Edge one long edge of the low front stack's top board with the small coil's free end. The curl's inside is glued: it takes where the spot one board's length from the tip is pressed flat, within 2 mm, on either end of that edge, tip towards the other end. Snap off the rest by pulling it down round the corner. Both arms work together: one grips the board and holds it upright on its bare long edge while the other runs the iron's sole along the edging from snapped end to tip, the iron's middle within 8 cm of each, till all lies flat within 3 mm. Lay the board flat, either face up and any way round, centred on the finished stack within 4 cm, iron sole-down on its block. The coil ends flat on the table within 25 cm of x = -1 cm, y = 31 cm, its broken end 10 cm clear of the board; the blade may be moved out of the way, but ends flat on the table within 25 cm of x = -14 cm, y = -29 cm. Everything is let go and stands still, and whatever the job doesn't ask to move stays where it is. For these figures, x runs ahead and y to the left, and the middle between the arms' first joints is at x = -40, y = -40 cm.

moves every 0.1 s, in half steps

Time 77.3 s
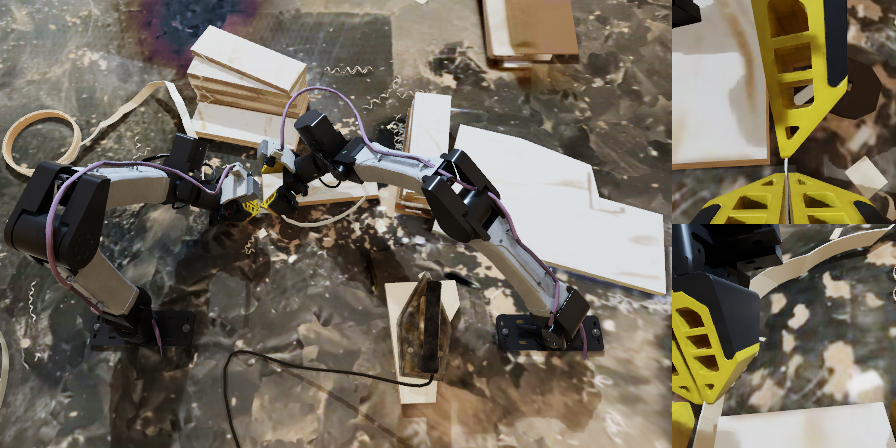C567 R459735373414546481492526596094 L458737360576564503508495400001

R507492490 L501502504
R504492492
R504492495
R503492498
R503492498
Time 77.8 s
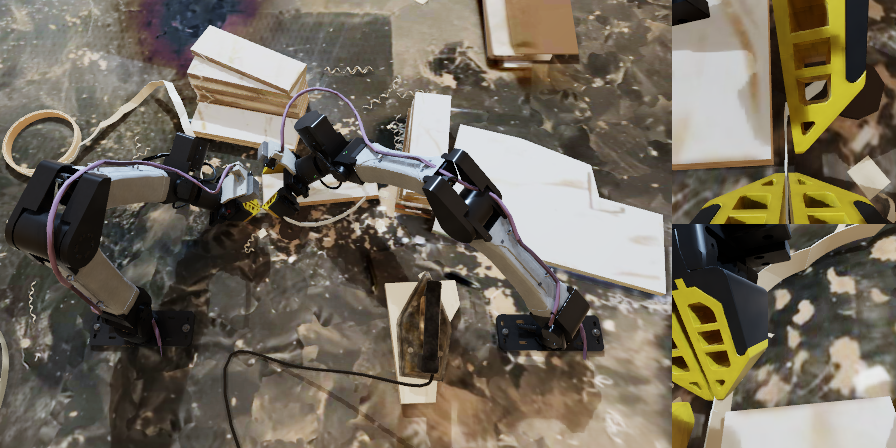C567 R460735372414547481493526596094 L458737360576564503508495400001

R500492497
R500492497
R500492497
R500492497
R500492497
R500492497
R500492497
R500494497504498502500
R499496498510498503500
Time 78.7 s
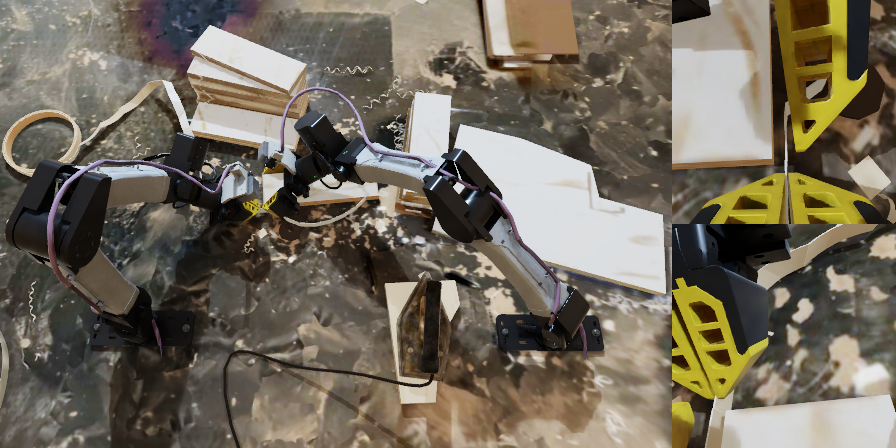C567 R460735372414548481493526596094 L458737360576564503508495400001

R499500498515498504500
R497500500518498504500
R494502499521498505500
R493502500521498505500
R491500501522500507500
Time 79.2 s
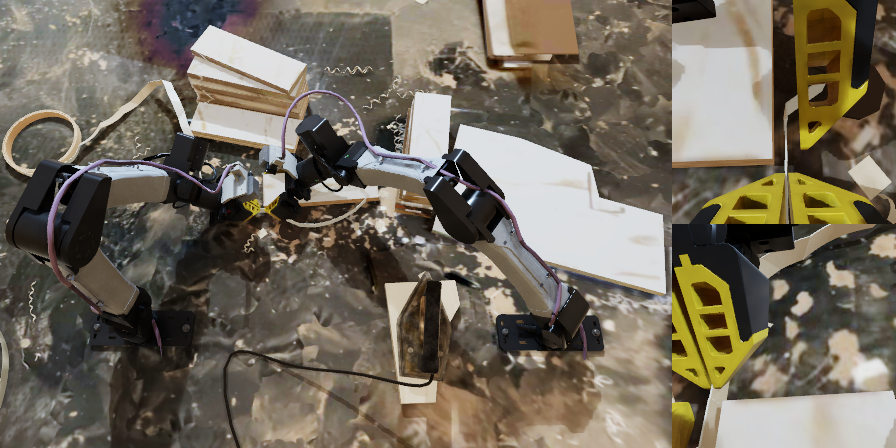C567 R461736372415550485493517598094 L458737360576564503508495400001

R491502501522500507500
R492504503523500505500
R491508504523498505500
R492510503521498505500
R492512503515498504500
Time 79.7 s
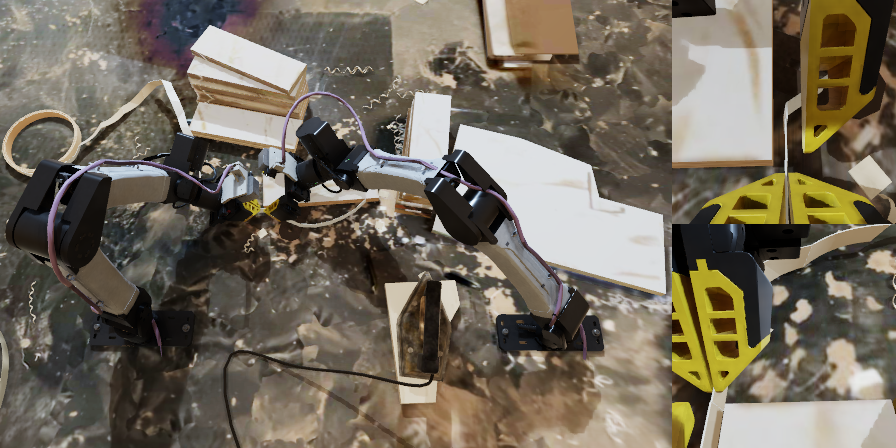C567 R460735372414549489492509599094 L458737360576564503508495400001

R495512503511500502500
R495514503508500501500
R495514503508500501500
R495514503508500501500
R495514503508500501500
R495514503508500501500
R495514503508500501500
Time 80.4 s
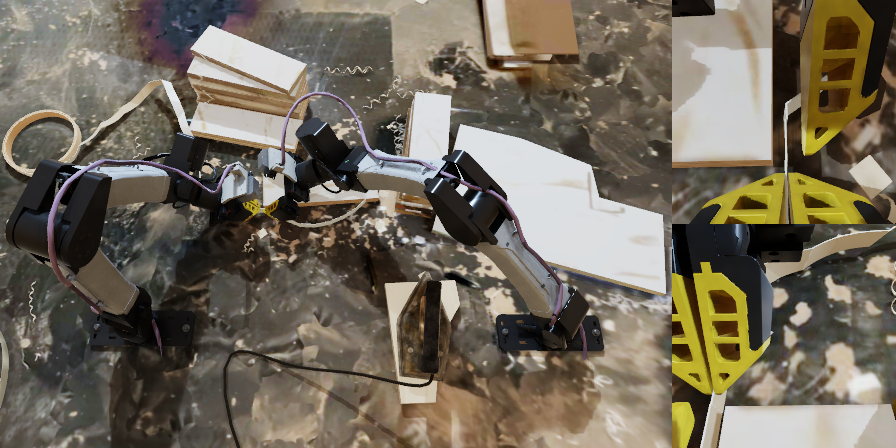C567 R460735372413548490491506599094 L457737361576565503509495400001

R497514502506500501500
R500516503
R502516503
R502516503
R502516503
R502516503
R503518505
R503520508
R503520508
R503520508
R503520508
R503520508
R502520506
R502520506
R502520506
R502520506
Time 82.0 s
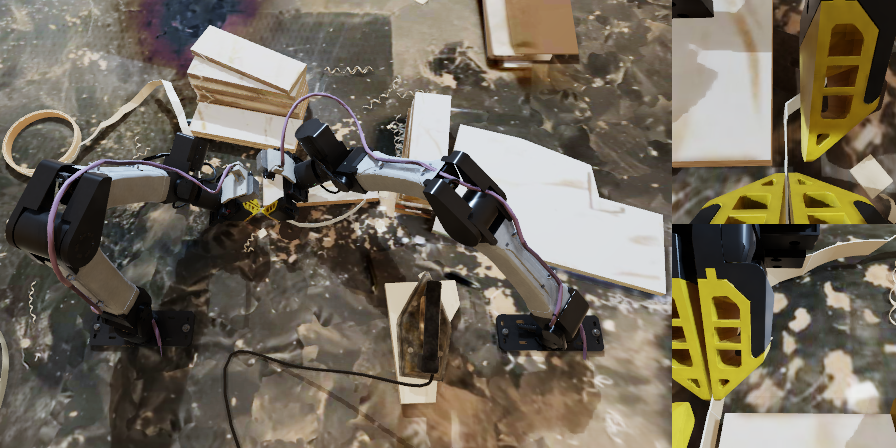C567 R459735372413547491491503600094 L457737361576565504509495400001

R502520506
R503520505
R505520504
R507518503498504494500
R507518503498502494500
R507520503498504494500
R508518504497504495500
R508520504498504494500
R508520504497504495500
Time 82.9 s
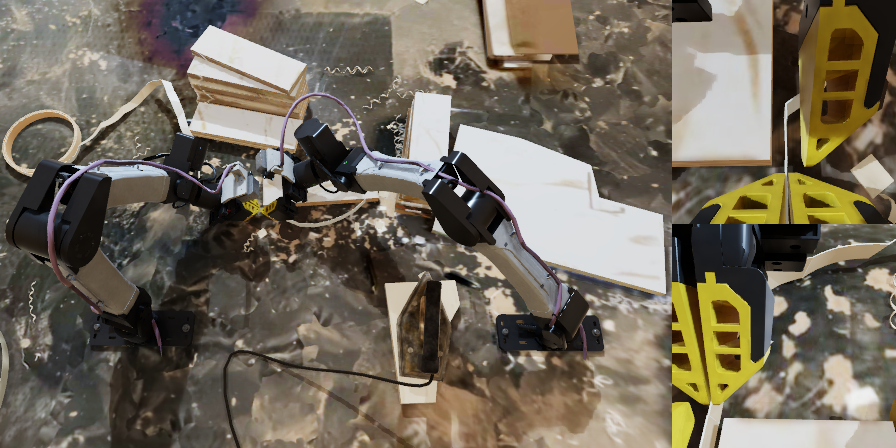C567 R458735372412547490490502599094 L457737361576565504509495400001

R508516504497504495460
R510514503497502495460
R510518500497502492460 L499500496
R510518500497502492460 L501500494
R510518500497502492460 L501500494
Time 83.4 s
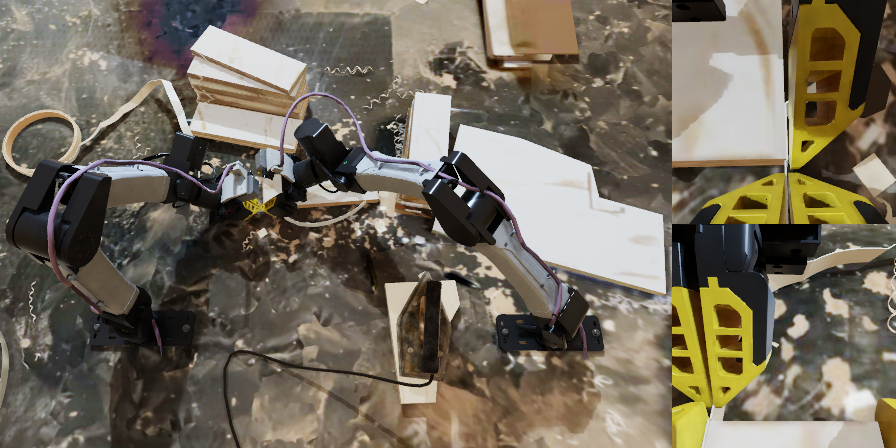C567 R458734372412546490490502599080 L457737361576565504509496400001

R510518500497502492490 L501500494
R510518500497502492490 L501500494
R510518500497502492490 L501500494
R510518500497502492490 L501500494
R509518499495502493490 L499500496
R508516497497502495490 L499500496
R508516497497502495490 L499500496
R508516497497502495490 L499500496
R509516496497502495490 L499500496
R509516496497502495490 L501500494
R506514498 L501500504499500498500
R504512499498500497490 L500498514499500496500
R502508499499500498490 L499498526
R500504500500500500490 L498498536500500493500
R500504500 L497498541
R500506500 L495498545506498498500
R500506500 L496498547510498500500
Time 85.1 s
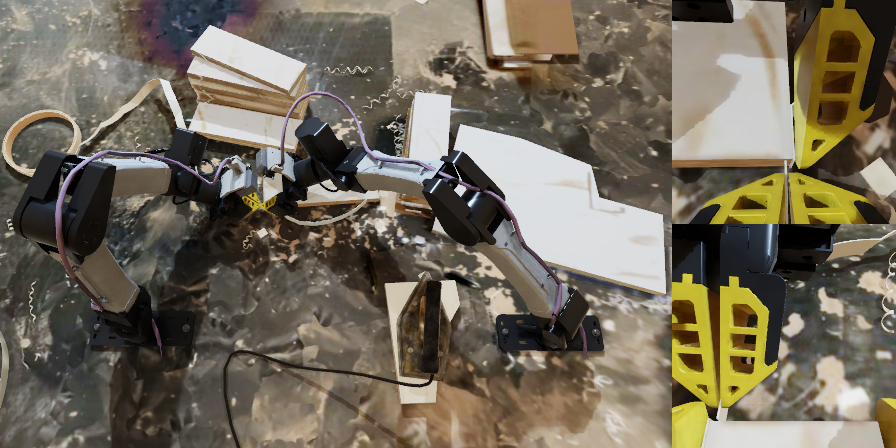C567 R459734373412546492491501600080 L458737363579561500508490401001

R500506500 L496498542511498502500
R499506498 L494498546512498504500
R499506496 L492498547512498504500
R499506496 L493498552514498502500
R498506494 L491498550514498502500
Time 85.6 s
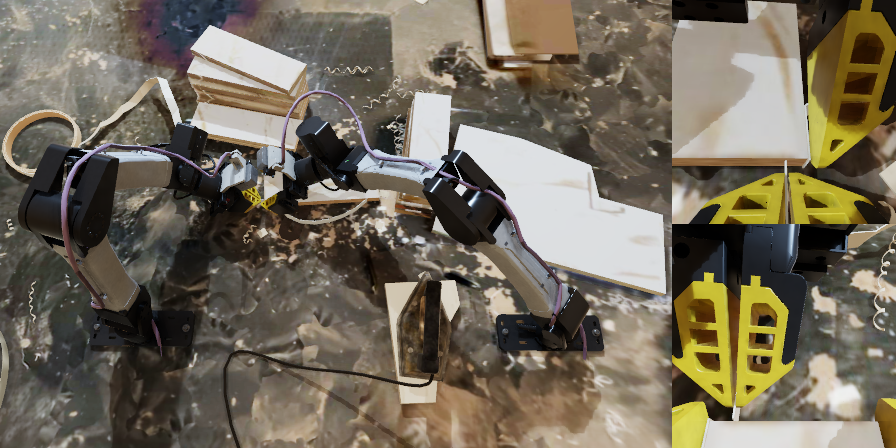C567 R459734374412546493492500600080 L458737367580561501508490401001

R500506493 L493498542514498502500
R498504494 L494502529511498505500
R498504494 L495506513505500507500
R498504494 L494508509502500506500
R498504494 L494508509502498506500
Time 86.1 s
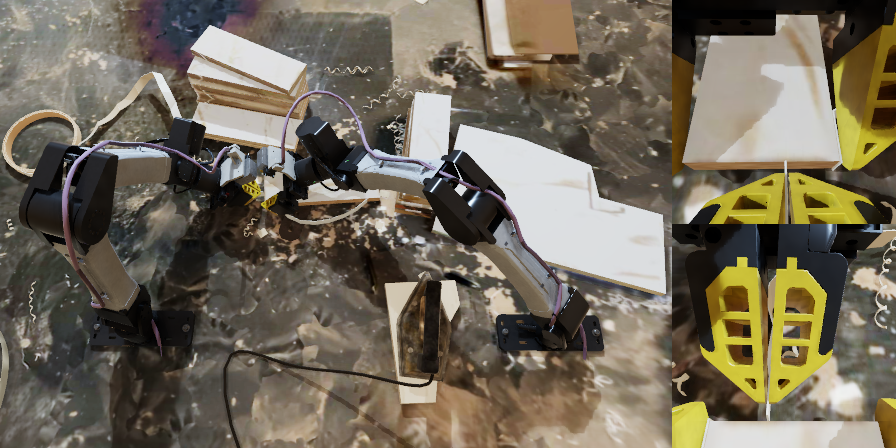C567 R459734374412547492492501600080 L457736370580560504508495400001

R498504494 L494508509500498507500
R498504494 L494508509500498507500
R498504494 L494508509500498507500
R498504494 L494508509500498507500
R498504494 L494510509500498507500
R498504494 L493510507500498507500
R498502494 L492512503499498506500
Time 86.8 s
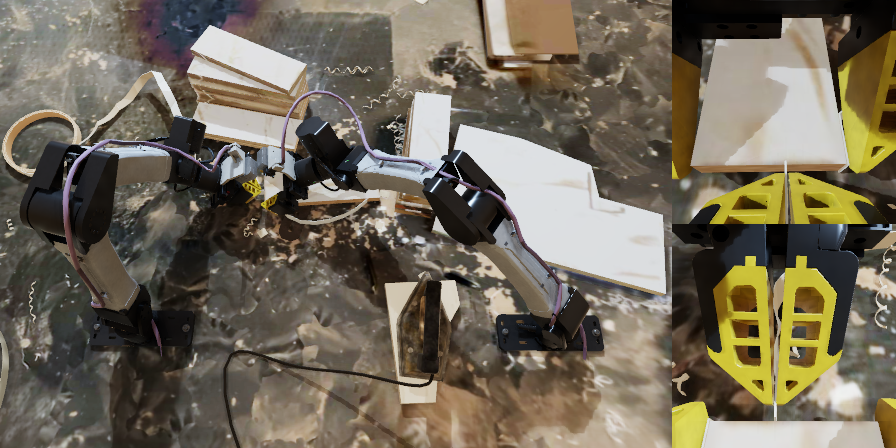C567 R459735374412547492492501600080 L458736371580559504508496400001

R498502494 L491510501499498506500
R498502494 L491510501499498506500
R498502494 L493510500499498506500
R498502494 L486510500499498506500
R498502494 L478508501499498506500
R498502494 L473508500499498506500
R499502496 L469508498497498507500
R499504496 L470510496498496504500
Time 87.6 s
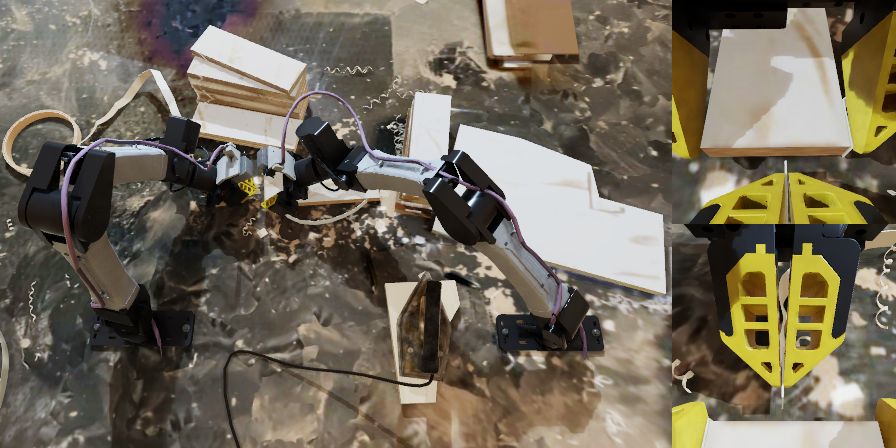C567 R459735374412546492492501600080 L455736372580559505509497400001

R499504496 L472512495500494503500
R499502496 L475512496500494503500
R499502496 L477516492500494503500
R499502496 L474518491500492503500
R499502496 L473520492501492502500
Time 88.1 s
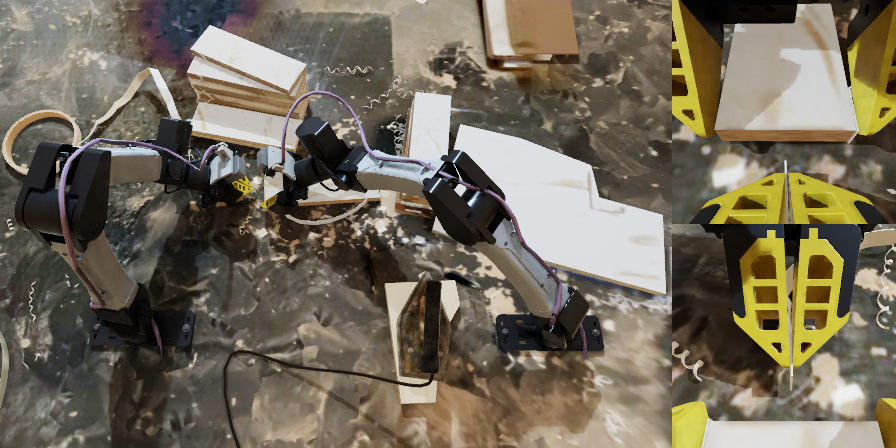C567 R459735374412546492491501600080 L452736372582556508511498401001

R499504496 L475520493499492506500
R500502497 L480520492499494508500
L483522490497494510500
L483522490497496510500
L483522490497496510500
